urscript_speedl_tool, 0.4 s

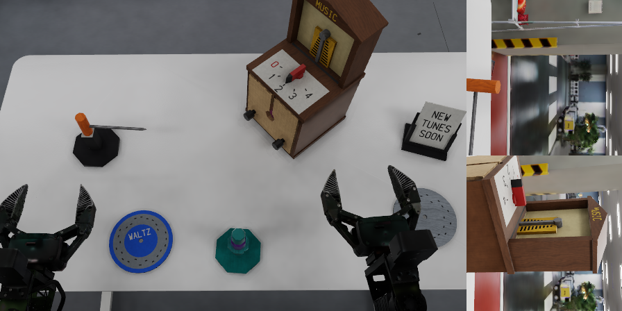R 217 673 318, -9 6 99, 100 3 8, 94. L -324 703 299, -1 8 100, 100 3 1, 94. Camera 858, -1 90 44, 100 1 0

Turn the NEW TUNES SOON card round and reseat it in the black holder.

speedl(in_tool([-0.024, 0.088, 0.045, -0.14, -0.24, 0.07]), a=5) # right
rq_move(0) # right
speedl(in_tool([0.000, 0.000, 0.000, 0.00, 0.00, 0.00]), a=5) # left
rq_move(0) # left
